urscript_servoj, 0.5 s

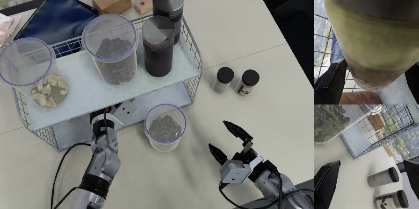R joints 31 -60 -7 -32 -2 -4 -1, 254 -195 114, 91 35 -22, 38 -47 80, 75. L joints -60 17 -49 37 7 31 4, 469 47 67, 93 -13 -36, -38 -39 -84, 62. Camera 128 7 846, 32 -11 -94, -32 -95 0
servoj([0.5329, -1.0539, -0.1222, -0.5521, -0.0302, -0.0739, -0.0154]) # right
rq_move(14) # right
servoj([-1.0549, 0.2971, -0.8542, 0.6417, 0.1166, 0.5377, 0.0658]) # left
rq_move(58) # left

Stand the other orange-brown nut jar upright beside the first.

rq_move(13) # right
servoj([-0.9483, 0.1423, -0.5668, 0.7861, -0.0505, 0.2617, 0.3398]) # left
rq_move(101) # left
